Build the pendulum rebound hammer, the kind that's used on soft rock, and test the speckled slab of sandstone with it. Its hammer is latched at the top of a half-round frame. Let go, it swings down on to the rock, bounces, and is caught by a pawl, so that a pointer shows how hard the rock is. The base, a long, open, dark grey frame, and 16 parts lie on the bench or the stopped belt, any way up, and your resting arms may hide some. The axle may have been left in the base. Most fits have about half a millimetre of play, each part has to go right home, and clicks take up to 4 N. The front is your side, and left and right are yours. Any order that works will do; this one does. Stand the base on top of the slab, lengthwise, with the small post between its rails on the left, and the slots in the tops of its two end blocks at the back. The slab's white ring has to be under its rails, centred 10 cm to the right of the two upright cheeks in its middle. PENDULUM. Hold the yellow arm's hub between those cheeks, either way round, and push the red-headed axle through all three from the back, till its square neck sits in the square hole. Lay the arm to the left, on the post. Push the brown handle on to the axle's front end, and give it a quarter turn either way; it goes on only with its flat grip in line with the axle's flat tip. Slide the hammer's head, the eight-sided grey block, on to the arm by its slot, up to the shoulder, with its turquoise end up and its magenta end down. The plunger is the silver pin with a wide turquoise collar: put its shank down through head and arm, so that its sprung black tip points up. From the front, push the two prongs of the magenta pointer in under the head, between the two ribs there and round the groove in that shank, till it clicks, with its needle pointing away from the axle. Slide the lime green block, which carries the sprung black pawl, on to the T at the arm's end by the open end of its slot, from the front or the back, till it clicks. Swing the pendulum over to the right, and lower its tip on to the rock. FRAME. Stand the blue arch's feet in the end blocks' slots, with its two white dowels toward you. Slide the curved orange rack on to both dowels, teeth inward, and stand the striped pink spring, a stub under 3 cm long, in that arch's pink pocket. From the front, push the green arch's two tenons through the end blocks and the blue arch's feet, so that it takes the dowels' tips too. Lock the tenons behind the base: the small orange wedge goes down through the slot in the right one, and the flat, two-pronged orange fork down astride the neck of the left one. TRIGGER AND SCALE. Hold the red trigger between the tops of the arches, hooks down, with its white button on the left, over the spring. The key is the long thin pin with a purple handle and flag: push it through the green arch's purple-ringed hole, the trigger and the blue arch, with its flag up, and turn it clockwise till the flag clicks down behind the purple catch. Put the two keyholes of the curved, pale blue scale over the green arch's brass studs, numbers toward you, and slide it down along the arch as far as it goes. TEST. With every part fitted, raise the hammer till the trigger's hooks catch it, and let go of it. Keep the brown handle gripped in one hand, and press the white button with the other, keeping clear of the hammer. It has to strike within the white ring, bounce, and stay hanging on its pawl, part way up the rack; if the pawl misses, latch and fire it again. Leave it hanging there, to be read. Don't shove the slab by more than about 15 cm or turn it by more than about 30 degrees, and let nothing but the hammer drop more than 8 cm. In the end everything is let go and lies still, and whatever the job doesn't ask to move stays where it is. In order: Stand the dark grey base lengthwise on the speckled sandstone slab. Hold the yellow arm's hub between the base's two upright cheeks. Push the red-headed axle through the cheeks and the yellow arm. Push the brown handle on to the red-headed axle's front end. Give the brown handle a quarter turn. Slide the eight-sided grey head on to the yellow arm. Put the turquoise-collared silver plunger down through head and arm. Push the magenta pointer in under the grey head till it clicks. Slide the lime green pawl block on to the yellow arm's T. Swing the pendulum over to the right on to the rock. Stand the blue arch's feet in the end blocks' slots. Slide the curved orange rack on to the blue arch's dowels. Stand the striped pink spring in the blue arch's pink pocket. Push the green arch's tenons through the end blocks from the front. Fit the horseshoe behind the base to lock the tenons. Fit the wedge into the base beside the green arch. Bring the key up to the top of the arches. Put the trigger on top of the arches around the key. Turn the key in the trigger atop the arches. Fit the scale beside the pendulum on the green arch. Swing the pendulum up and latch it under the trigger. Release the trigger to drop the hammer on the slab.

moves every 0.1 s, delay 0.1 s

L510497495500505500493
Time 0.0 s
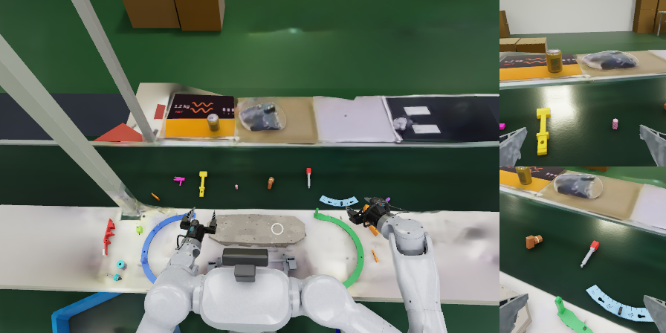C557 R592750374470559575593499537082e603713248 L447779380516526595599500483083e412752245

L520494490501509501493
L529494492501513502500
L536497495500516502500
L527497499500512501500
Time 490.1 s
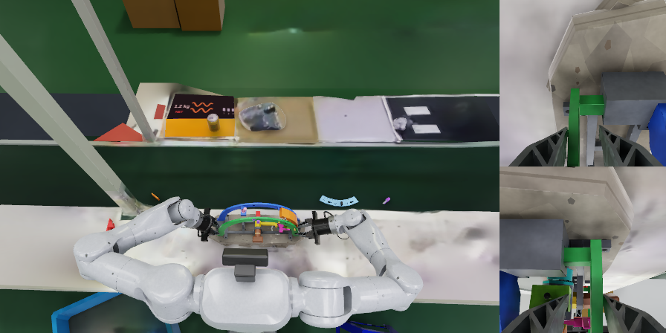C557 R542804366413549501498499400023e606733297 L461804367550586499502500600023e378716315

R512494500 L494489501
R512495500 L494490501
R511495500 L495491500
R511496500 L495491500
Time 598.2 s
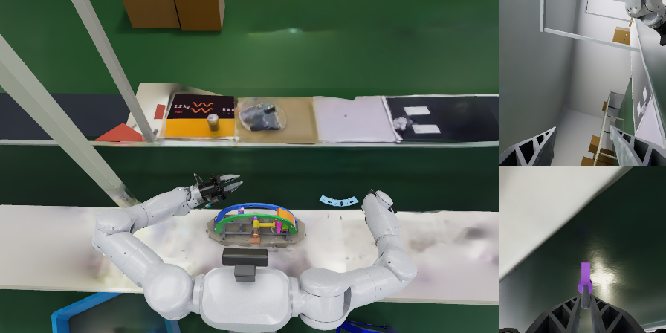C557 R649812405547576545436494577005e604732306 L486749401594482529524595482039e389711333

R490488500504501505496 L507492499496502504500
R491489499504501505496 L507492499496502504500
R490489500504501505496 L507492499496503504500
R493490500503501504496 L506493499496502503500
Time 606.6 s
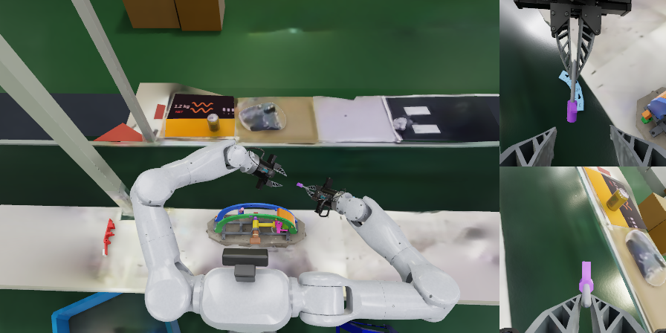C557 R550763397442551563534445576005e613706287 L528753399576565496458544421039e424684353

R489492501500500505496
R489492501500499504496
R491492502500499504496
R492492502500500504496
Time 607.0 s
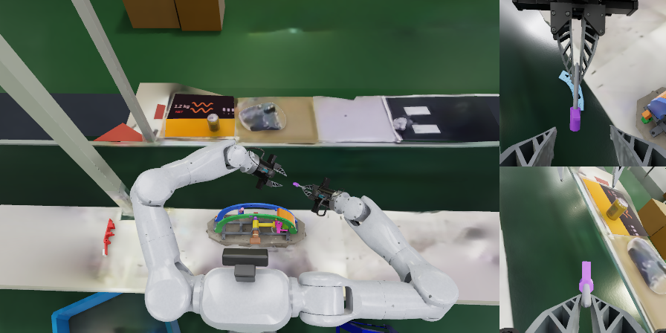C557 R546761396439549562537448577005e613707287 L528753399576565496458544421039e424684353

R493493502500500503496
R493493501501500503496
R495494501
R496496501500499501496
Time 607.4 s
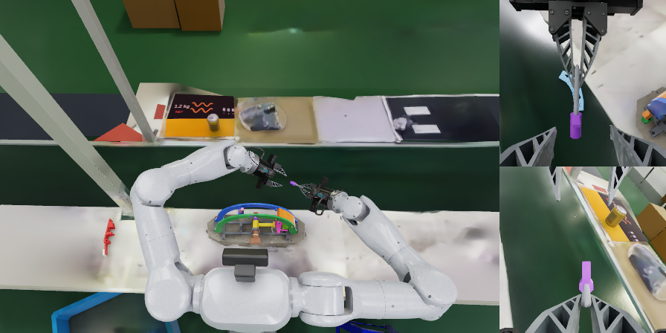C557 R544760396437546562540450577005e613709287 L528753399576565496458544421039e424684353

R496497501500499501496
R495494503501500502496
R496494502500500503496
R495494501
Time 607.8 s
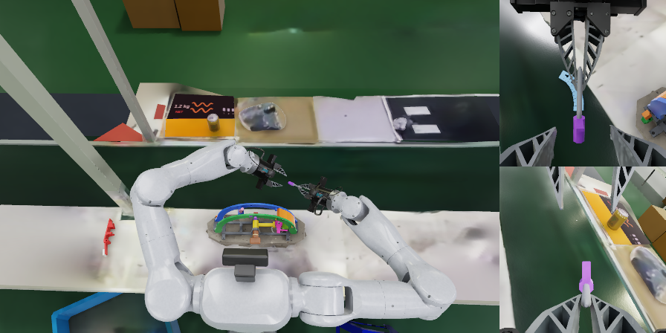C557 R542759396435546561540452578005e613709288 L528753399576565496458544421039e424684353

R496494502501500502496
R495494502
R495494502500500502496
R494494501500500503496
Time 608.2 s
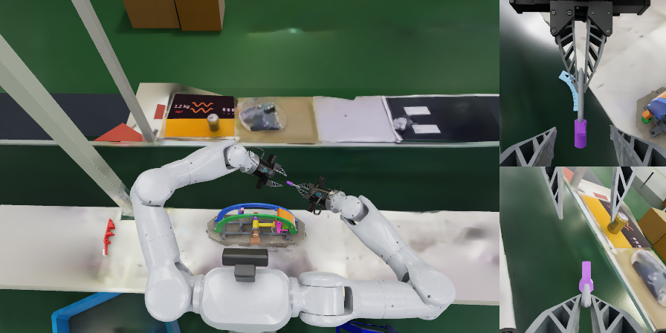C557 R540759396434545561541454579005e613710288 L528753399576565496458544421039e424684353

R495494502
R495495501500499502496
R497496501
R500496503
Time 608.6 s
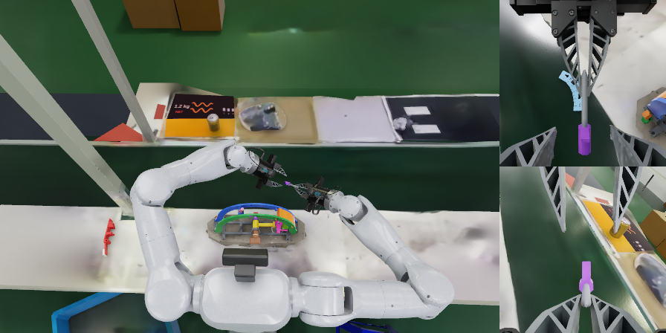C557 R538758396433543560542456579005e613711288 L528753399576565496458544421039e424684353

R501497503
R500497502
R500498501
hold
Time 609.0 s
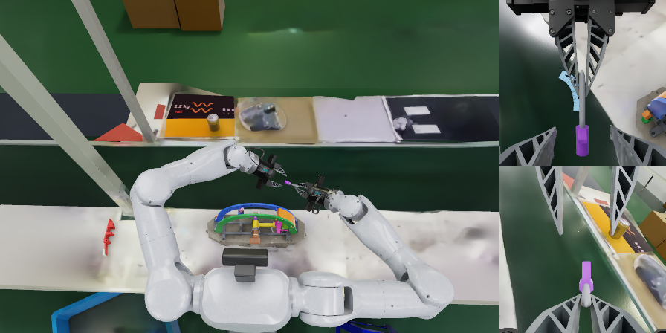C557 R539757396433543560542456579005e613711288 L528753399576565496458544421039e424684353

hold
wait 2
L506504499501499500483
L512509499501499499483
L515513497500500500489
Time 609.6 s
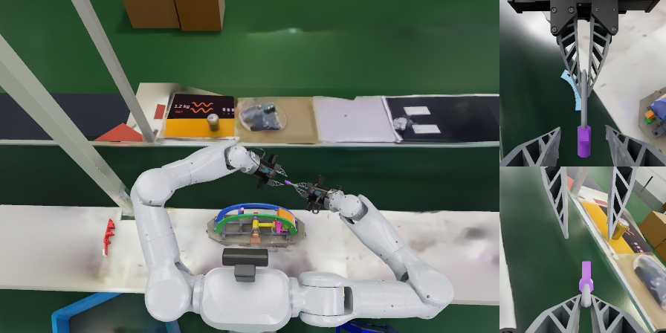C557 R539757396433543560542455579005e613711288 L530754399576565497459545421024e425684354

L513513499
L512510500
L509508500
L506506500
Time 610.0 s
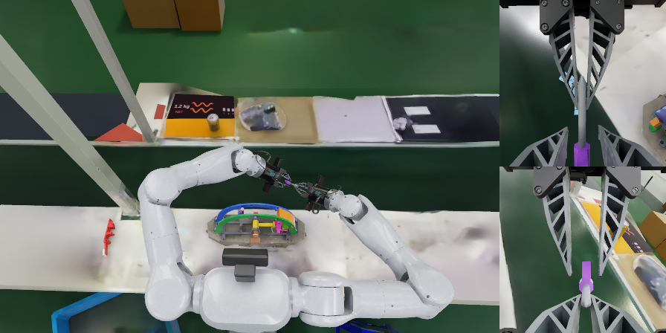C557 R539757396433543560542455579005e613711288 L535758398576565497459544420022e429687355

L505505500
L505505500
L506505500
L506505501
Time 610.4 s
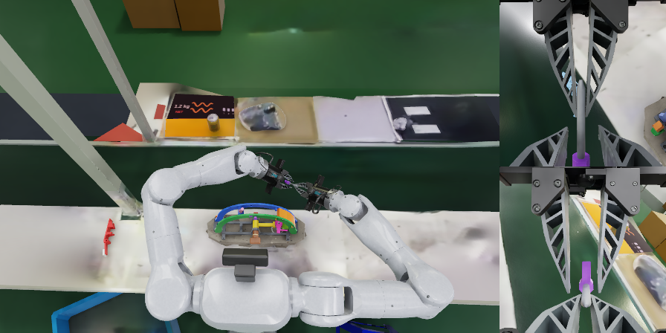C557 R538757396433543560542455579005e613711288 L537760398576565497459544420022e431688356

L505505501
L503503501501500499478
L501501501501500499478
L500500500500500500491
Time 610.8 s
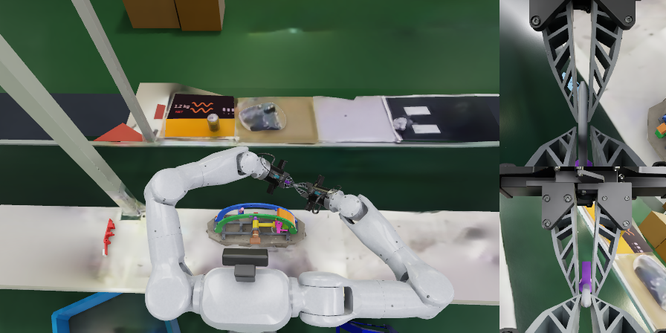C557 R538757396433543560542455579005e613711288 L538761398576565498459545421005e432689356

L500500499500500500495
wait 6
R500500501500500500516
R500500501500500500516
R501500500501500500512
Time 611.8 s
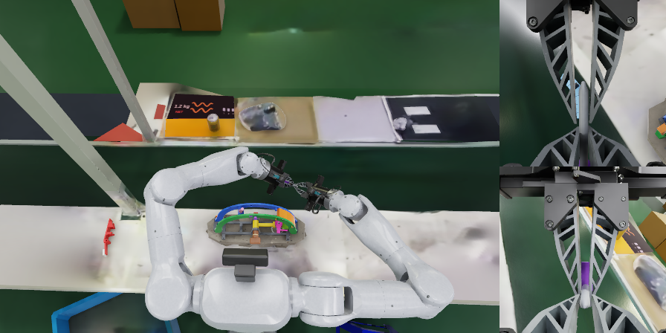C557 R538757396433543560542455579018e613711288 L539761398576565497459545421005e432689356

hold
R501502499
hold
hold
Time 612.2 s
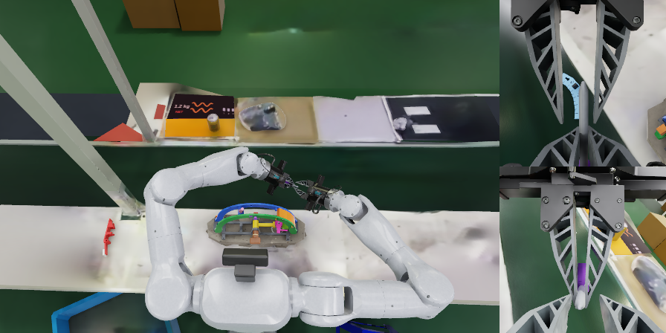C557 R539757396433542561542455578019e613710288 L538761398576565497459545421005e432689356

R504498496499500500511
R508495492500500500510
R510494491500500499506
R511496490
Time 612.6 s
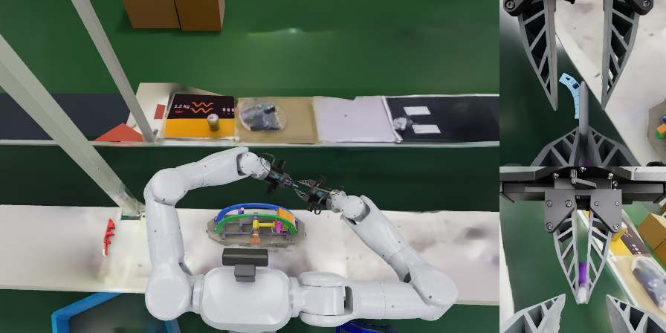C557 R541755394432542560542455579029e613706287 L538761398576565498459545421005e432689356

R508497493
R508497493500500499511
R508495492500500500511
R509495492500501500506
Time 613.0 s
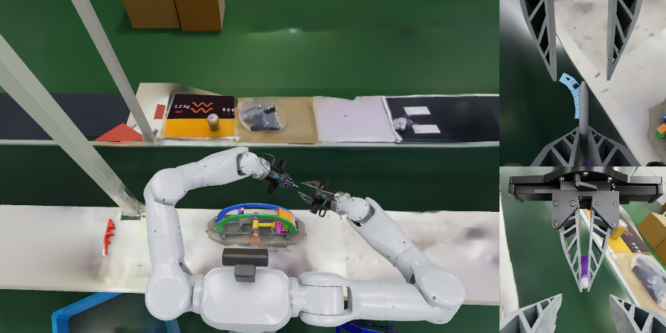C557 R544753391432542560542455579039e613698285 L538761398576565498459545421005e432689356

R509496493
R508496493
R507496494
R506496495
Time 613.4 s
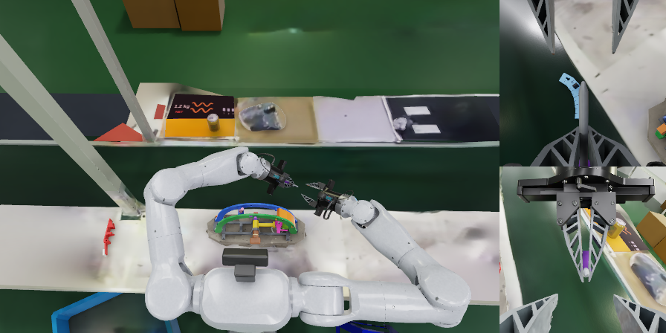C557 R547752388433542561543455579039e612692283 L538761398576565498459545421005e432689357

R503497498488508511500 L500500500483486501496
R501498500475516522500 L500500500466472501496
R500499499471517526500 L500500500461467501496
R499499499472517526500 L499501500461467501496
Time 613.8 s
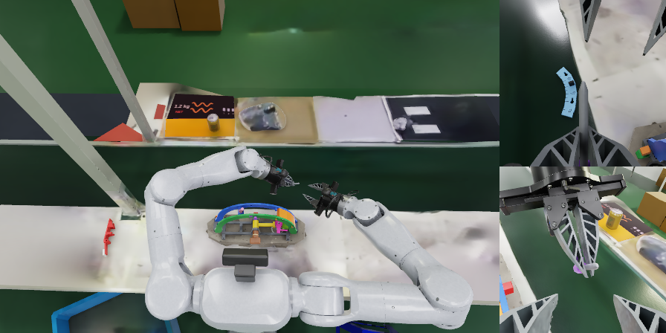C557 R548751388433543560564493576039e611690282 L538761398576565497489509401005e431692357

R501500501472518526500 L500500500461467501496e490524502
R500499501472519526500e499495502 L500500500460467501496e489528501
R500499501471519526500e499494502 L501499499460467500496
R500502498471518525500 L500500500461467501496
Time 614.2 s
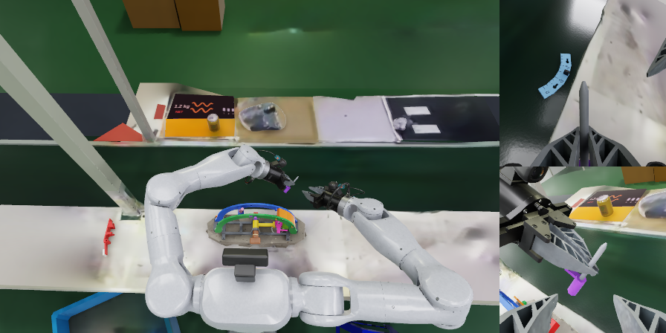C557 R548751388433543561573549546039e611690282 L539761398576565498537454419005e428699357

R500501499484510514500 L500500499460467501496
R500501499496502503500 L500501498460468501496
L499502498459467502496
L498501499458465502496e492545496
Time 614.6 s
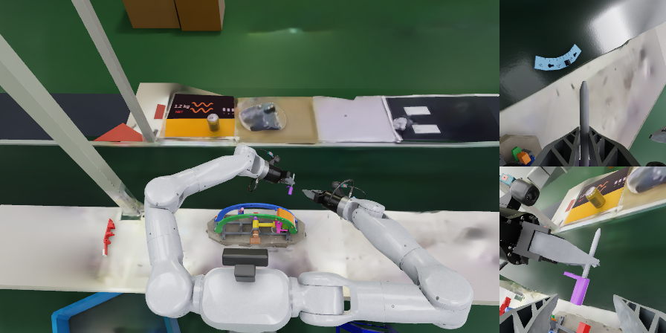C557 R548751388433543560570564532039e611689282 L539761399577564497562424480005e426706357

L498499501477476502496e489548494
L501495499492486498496e490537493
L503493501502492498496
L501496501504495500496
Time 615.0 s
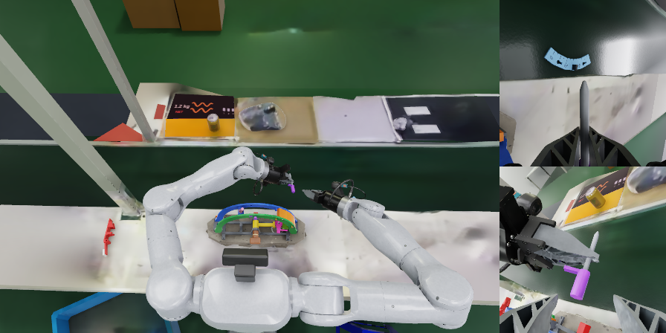C557 R548751388433543560570564532039e611689282 L539760401576565506564424509005e423717355

L500497501504496501496e497514496
L500496503504495501496e498518496
L503496501503495499496
L502496501504496500496
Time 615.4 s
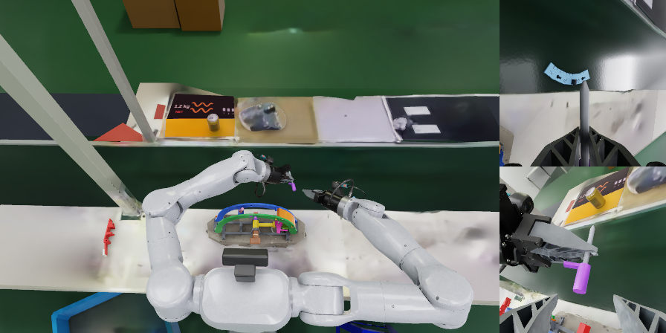C557 R548751388433543560570564532039e611689282 L539759402574565516565424509005e422720354

L501497502503496500496
L500497502504496500496e500512497
L500497503504495501496e500514497
L502496501503495500496
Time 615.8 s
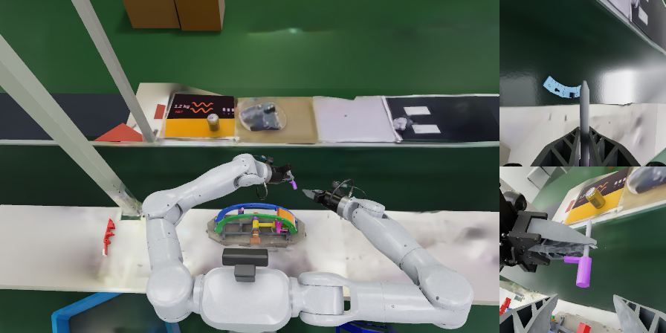C557 R548751388433543561570564532039e611689282 L539758404572565525565425509005e422722354

L503496501504496500496
L501497501504496500496
hold
L500501498
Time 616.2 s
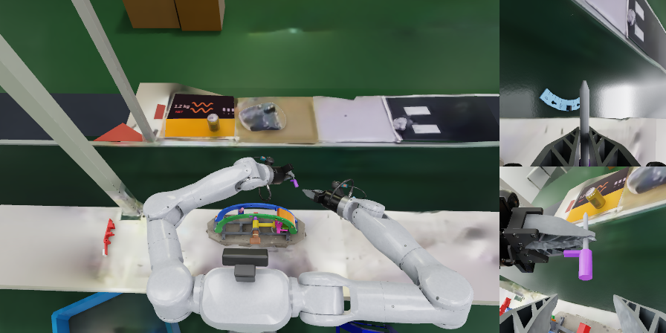C557 R548751388433543561570564532039e611689282 L540756405570563532564424509005e422724353

hold
hold
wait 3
R496502503500500500490
R493504506500500500490
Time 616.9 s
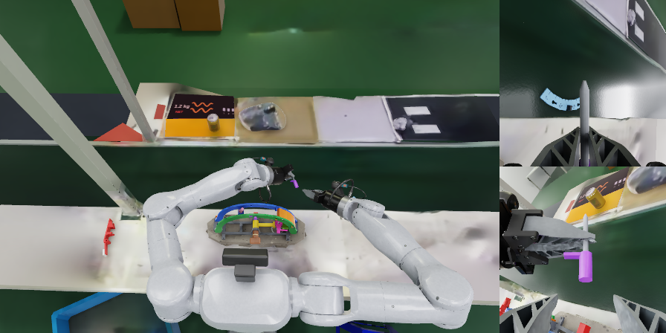C557 R548751389433543561570563532036e611690283 L540756404570564532565424509005e422724353

R490505506501499501493
R494504504
R494504503
R494504504
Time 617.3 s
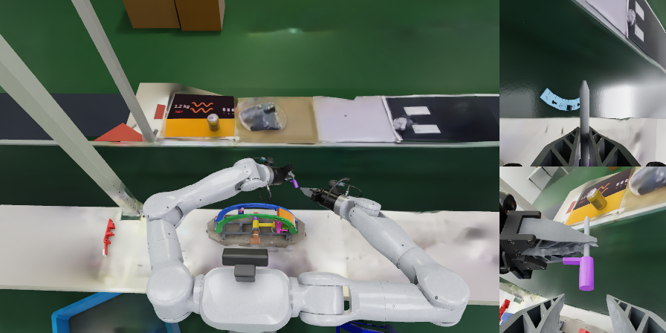C557 R545753391433542561570563533029e612695284 L540756404570564532565424509005e422724353

R493504504
R494504504
R494504504
R494504503
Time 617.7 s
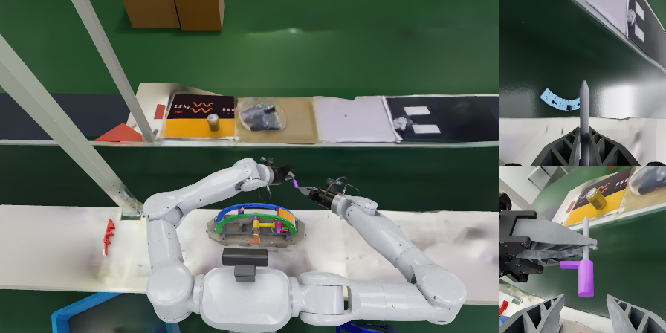C557 R543754393433542561570563533029e613699285 L540756404570564532565424509005e422724353

R494503503
R495503503
R496503503501499500500
R497502501
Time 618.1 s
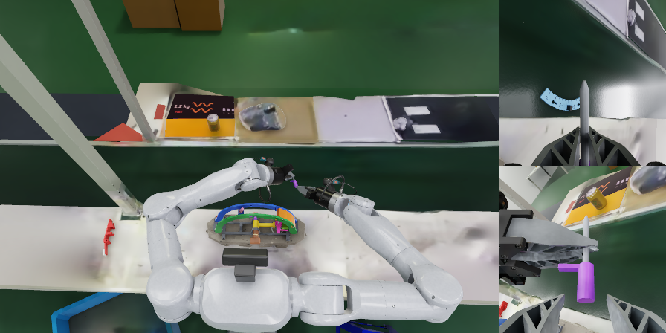C557 R542755394433542561570563534029e613703286 L540756404570564532565424509005e422724353

R497501501
R496502502
R495502503
R495502503
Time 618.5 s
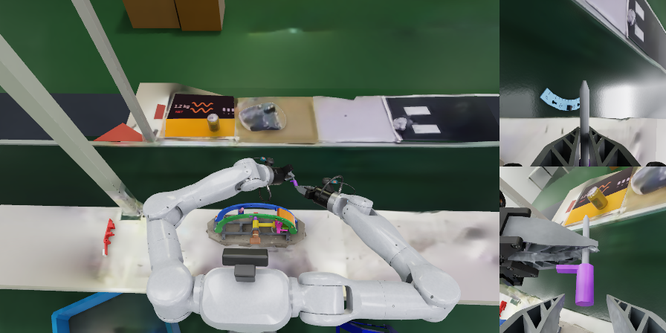C557 R541756395433542561570563534029e613706287 L540756404570564532565424509005e422724353

R496502503
R496502503
R496501503
R496501502
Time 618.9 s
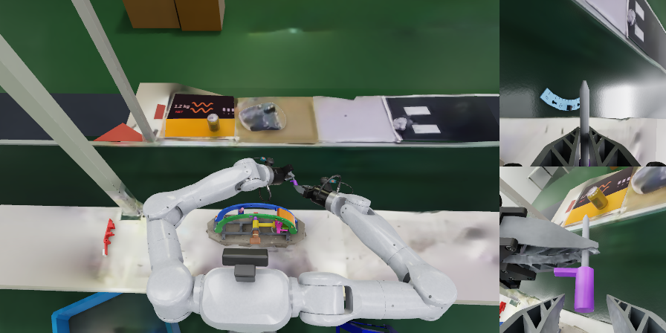C557 R539757396433542561570563534029e613709287 L540756404570564532565424509005e422724353

R498501501500500500471
R499500500500500500471
R499500500500500500484
R499500500500500500488
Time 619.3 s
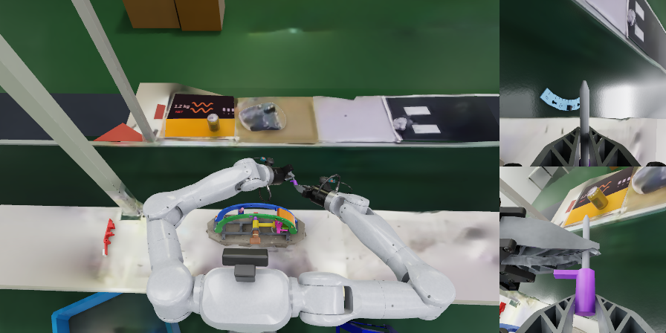C557 R539757396433542561570563534012e613710288 L540756404570564532565424509005e422724353

R499500500500500500488
R499500500500500500488
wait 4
L500500499500500500516
L500500499500500500516
L500500500500500500512
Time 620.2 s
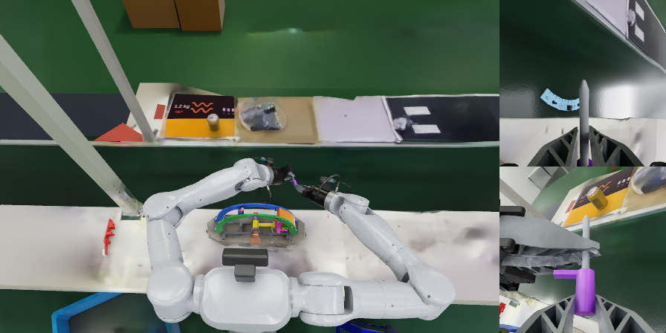C557 R539757396433542561570563534012e613710288 L540756404570563532565424509018e422724353

hold
hold
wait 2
L493493497
L486487493
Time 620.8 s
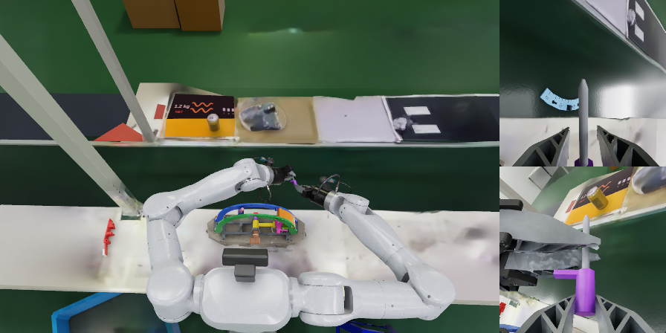C557 R539757396433542561570563534012e613710288 L539756404570564532565424509020e420723353

L482481493
L481480493
L475484494500497500500e481505490
L470488494500495500500e478509487
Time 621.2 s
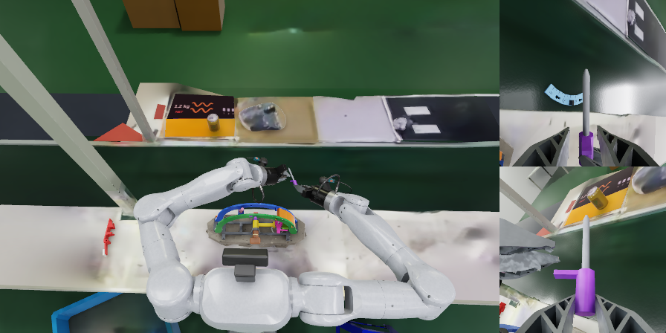C557 R539757396433542561570563534012e613710288 L530749401569564533565425510020e413722350

L467493492499494500526
L465495492499493500526
L464496492499493500515
L477498495499496500500e485508487
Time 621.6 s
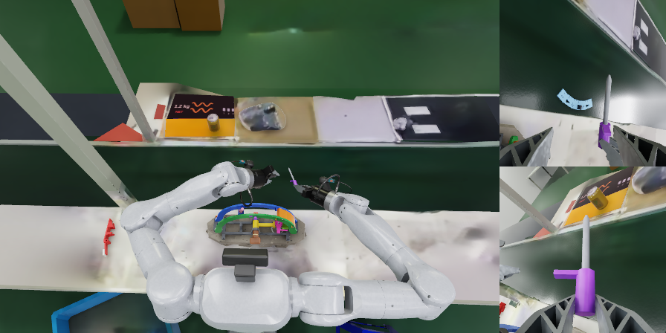C557 R539757396433542561570563534012e613710288 L517748397566565538564425518045e404724344

L477499496500496501500e486511486
L471501493499494500500
L464501492499493500500
L477501495500496501500
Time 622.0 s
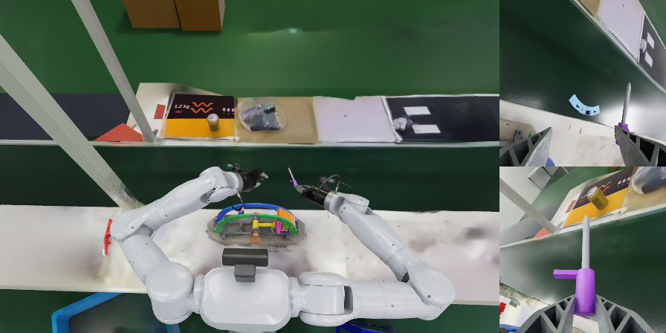C557 R539757396433542561570563534012e613710288 L505748395562566542563426524045e396726337

L477502495500496501500
L470503493499494500500e482505476
L463504493499493500500e478505470
L478503495500496500500
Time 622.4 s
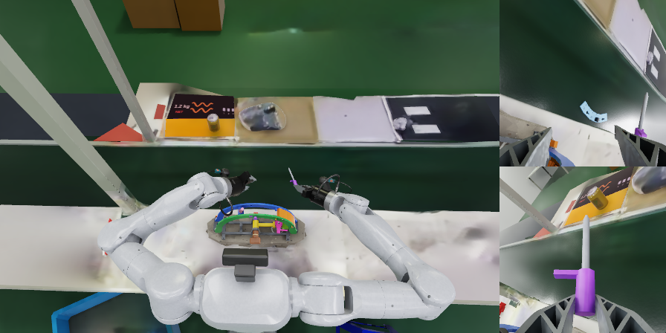C557 R539757396433542561570563534012e613710288 L494749392559567545562427529045e389726329

L478504495500496501500
L471505493499494501500
L463507493499493501500
L477504496500496501500
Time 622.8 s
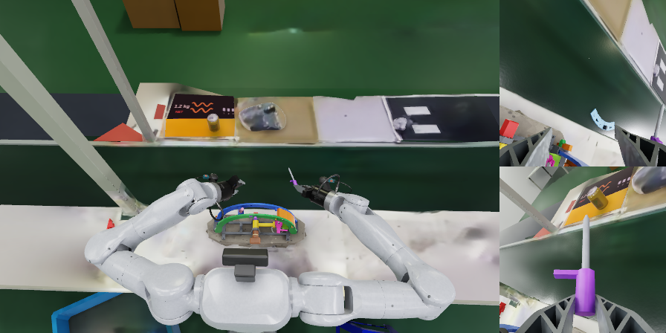C557 R539757396433542561570563534012e613710288 L484752390555568549560427534045e383724319

L477505495500496501500e489497478
L471506493500495501500e486492470
L464510492499494501500
L477506495499496501500
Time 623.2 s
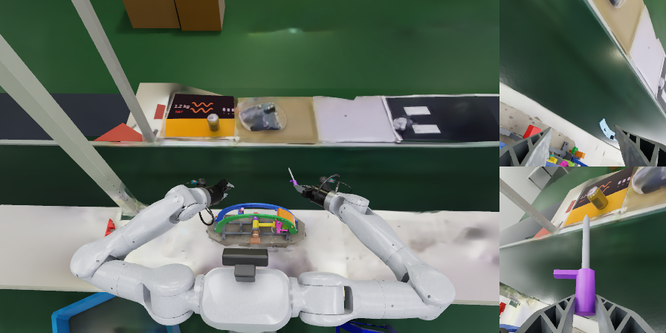C557 R539757396433542561570563534012e613710288 L473754388551569552558428538045e377719309

L476507495500496502500
L471507493500495501500
L463511491499493502500
L477507495499496502500
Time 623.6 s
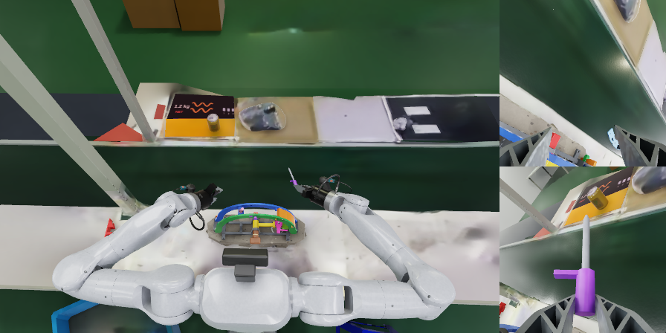C557 R539757396433542561570563534012e613710288 L462757385546569555556429543045e373710298

L477508494499496502500
L471509493499495501500
L463512491499494502500
L477508494499496502500
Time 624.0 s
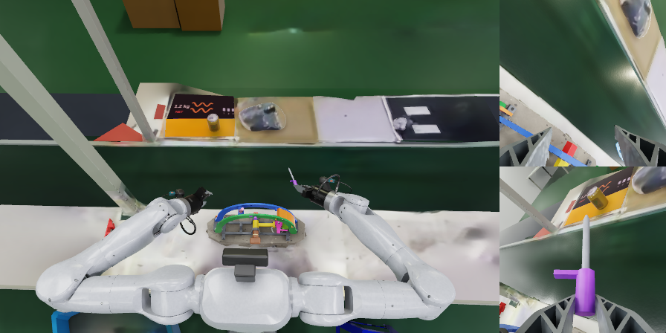C557 R539757396433542561570563534012e613710288 L451760383542570558554430547045e373699289

L477509493499496502500
L472509492499496501500
L463512491498494502500
L476508495499496501500
